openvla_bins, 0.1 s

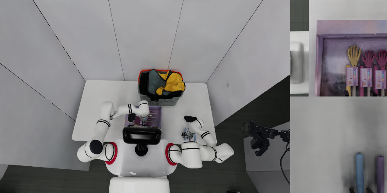R 334 333 1271, 0 46 89, 99 12 -6, 25. L -10 213 1218, 0 47 88, 3 -88 47, 42. Camera 1292, 0 -46 -89

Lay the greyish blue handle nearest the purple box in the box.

128 128 128 128 128 128 102 128 128 128 128 128 128 170
